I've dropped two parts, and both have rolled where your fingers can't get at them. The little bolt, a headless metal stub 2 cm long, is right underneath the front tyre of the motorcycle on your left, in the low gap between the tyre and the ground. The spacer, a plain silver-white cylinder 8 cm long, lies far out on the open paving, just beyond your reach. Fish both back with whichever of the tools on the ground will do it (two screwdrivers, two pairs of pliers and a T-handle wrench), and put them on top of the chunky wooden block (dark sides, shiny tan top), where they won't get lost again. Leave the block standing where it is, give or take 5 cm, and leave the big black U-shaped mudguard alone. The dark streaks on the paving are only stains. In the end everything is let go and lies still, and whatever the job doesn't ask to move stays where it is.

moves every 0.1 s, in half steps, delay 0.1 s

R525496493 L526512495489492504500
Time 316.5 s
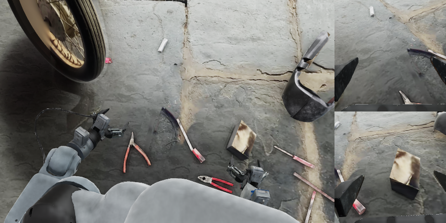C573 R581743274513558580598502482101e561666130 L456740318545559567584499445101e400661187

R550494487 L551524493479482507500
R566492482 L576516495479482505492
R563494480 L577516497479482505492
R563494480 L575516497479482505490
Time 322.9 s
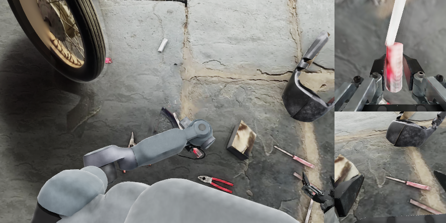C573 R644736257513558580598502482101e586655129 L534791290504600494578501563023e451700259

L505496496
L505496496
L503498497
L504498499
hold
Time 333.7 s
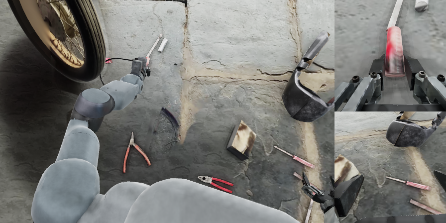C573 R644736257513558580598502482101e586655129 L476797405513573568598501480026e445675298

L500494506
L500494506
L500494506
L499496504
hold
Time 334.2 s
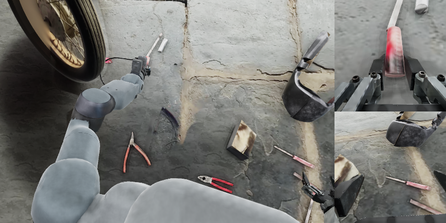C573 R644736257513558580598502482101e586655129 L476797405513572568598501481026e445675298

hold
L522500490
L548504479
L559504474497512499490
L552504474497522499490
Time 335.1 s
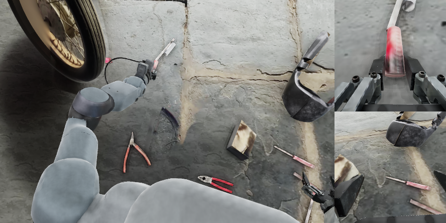C573 R644736257513558580598502482101e586655129 L487797399524572565593501464026e443674299

L523502475500526500490
L523502475500526500490
L520504472498526501490
L519502475498526501490
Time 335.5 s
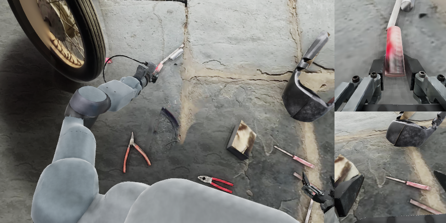C573 R644736257513558580598502482101e586655129 L492797395536572559584501447026e441672300

L515500476500526500490
L511500477500524500490e492504494
L508502474500524500490
L507504472500522500490
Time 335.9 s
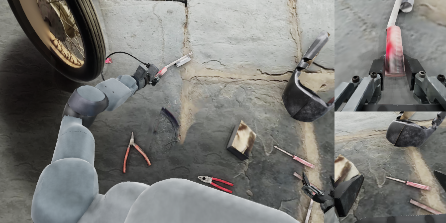C573 R644736257513558580598502482101e586655129 L496797390547572551572501431026e440672300

L508506468500522500490
L511506464498522501490
L514506453499514503490
L517504445
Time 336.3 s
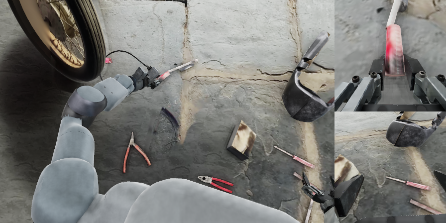C573 R644736257513558580598502482101e586655129 L498797384554572544562502421026e439672299

L530504428
L541502422
L540502425
L537500428
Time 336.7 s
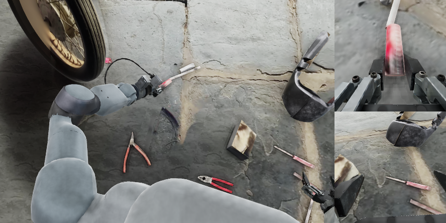C573 R644736257513558580598502482101e586655129 L502797373553573543561503421026e432668300

L535500429
L534502427e476504485
L534502425e477508482
L532502426
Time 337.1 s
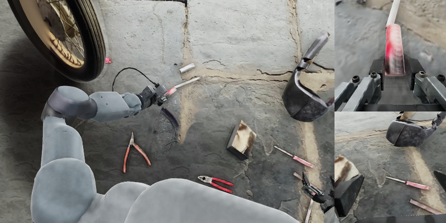C573 R644736257513558580598502482101e586655129 L507797361553573543560503420026e427668298

L532502428
L530502428
L529504424
L530504426
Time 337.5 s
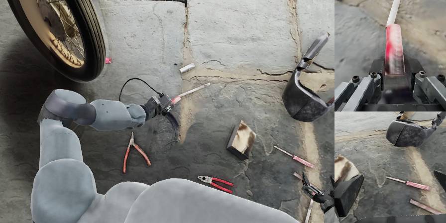C573 R644736257513558580598502482101e586655129 L513797348554573543561502421026e425669296

L527504430
L524502439e492514484
L521502450e492514484
L511502471
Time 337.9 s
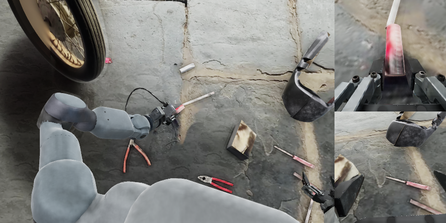C573 R644736257513558580598502482101e586655129 L517797337554573543560502420026e424670294

L509500476
L511500475
L511502471
L510502473
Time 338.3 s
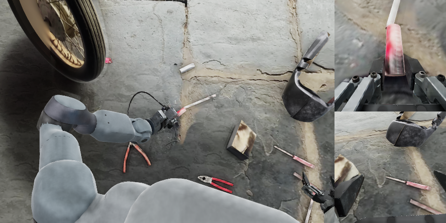C573 R644736257513558580598502482101e586655129 L519797334554573543561502421026e424671293

L511502475
L510502473
L510504473
L511504475
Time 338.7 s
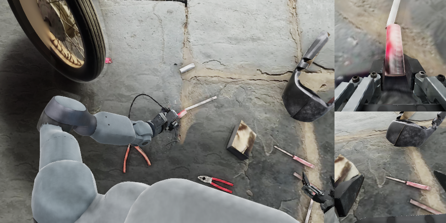C573 R644736257513558580598502482101e586655129 L520797331554573543561502421026e424672293

L509502482
L506500487
L505502490
L503502490
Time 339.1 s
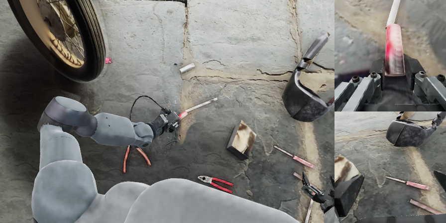C573 R644736257513558580598502482101e586655129 L520797329554573543561502420026e424672293

L503502490
L503502490
L504502492
L502500495
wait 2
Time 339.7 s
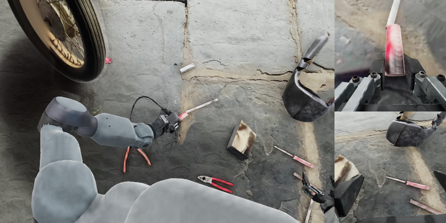C573 R644736257513558580598502482101e586655129 L521797328554573542560501420026e424672293

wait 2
L488492525
L480482551500498500490
L471478576500494500490
L473480577
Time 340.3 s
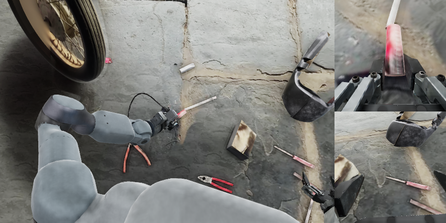C573 R644736257513558580598502482101e586655129 L519796333554573542561500421026e423670294

L471488576
L467494577502496499490
L466496579e496498499
L467496577501496502490e497500499
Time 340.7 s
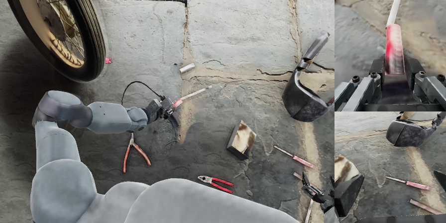C573 R644736257513558580598502482101e586655129 L514794346554573542562500421026e422668295

L465498577
L466500575
L470498578502496499490
L472496577
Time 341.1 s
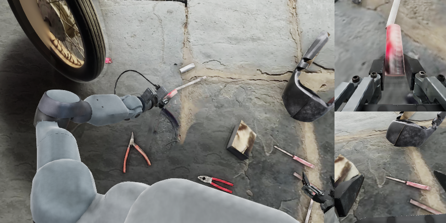C573 R644736257513558580598502482101e586655129 L507794360553574542563500422026e423668296

L470496578501496502490
L468496581
L470494578502496499490
L470496572e526514502
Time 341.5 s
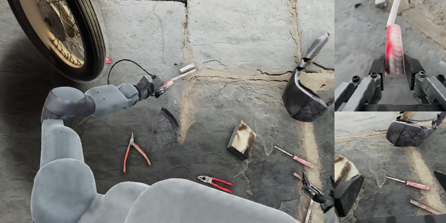C573 R644736257513558580598502482101e586655129 L502794373552574542564499423026e427668298

L478496552
L480502541499496503490
L484506533
L486500539499498503490
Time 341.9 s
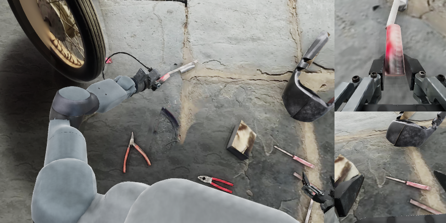C573 R644736257513558580598502482101e586655129 L499795381551575543565499424026e432670298

L485498537
L491498524
L496504514499498504490
L499508509496498506490
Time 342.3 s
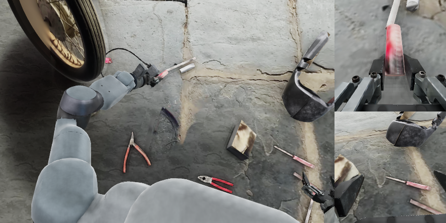C573 R644736257513558580598502482101e586655129 L496796386549576542565500424025e436672299

L503510508494498506490
L499510509496500506490
L497510510496500506490
L494510508496498508490
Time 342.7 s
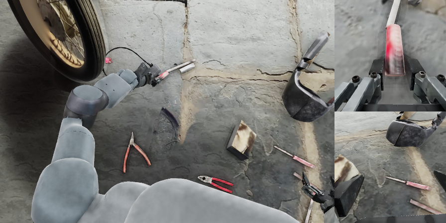C573 R644736257513558580598502482101e586655129 L497799386546580539565499424025e440672300

L494504508
L496498506
L496498506
L498498505
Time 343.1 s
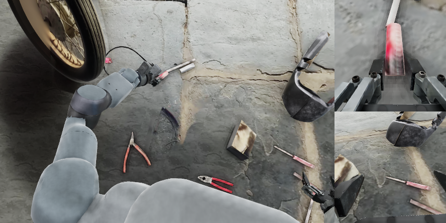C573 R644736257513558580598502482101e586655129 L497800387544581538566500425025e443673300

L498498505
L499498504
L501498504
hold
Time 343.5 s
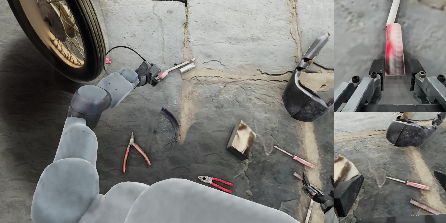C573 R644736257513558580598502482101e586655129 L496800387543582539566500425025e443673300

hold
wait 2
L510500480498500501490
L520500459497500503490
L528500446494504502490
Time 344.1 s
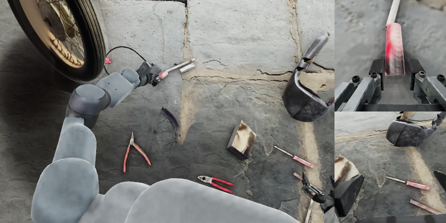C573 R644736257513558580598502482101e586655129 L497800386542582539567501426025e441672300

L535500442494508502490
L530498445495508504490
L527498444495506504490
L527500444495506504490
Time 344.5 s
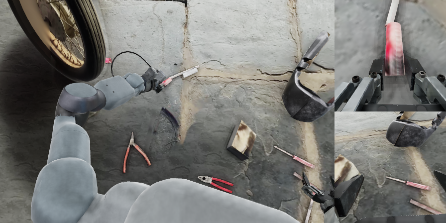C573 R644736257513558580598502482101e586655129 L502800376541585534564501423025e435669301

L525500445495508504490
L524500445495508504490
L522500446496506506490
L522500446496504506490
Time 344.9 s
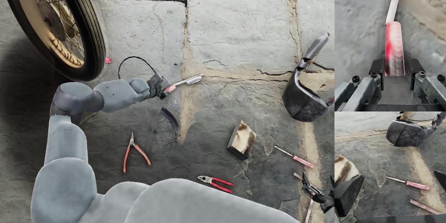C573 R644736257513558580598502482101e586655129 L506800365539587530561500420025e432668301

L525498443497504503490e483506487
L521500444497502503490e482510485
L520502442494500502490
L515500463
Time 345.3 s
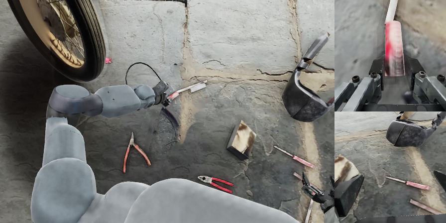C573 R644736257513558580598502482101e586655129 L510800355536589528559501419025e430668299

L512500468496500501490
L509500470
L513500464499500503490
L506502475
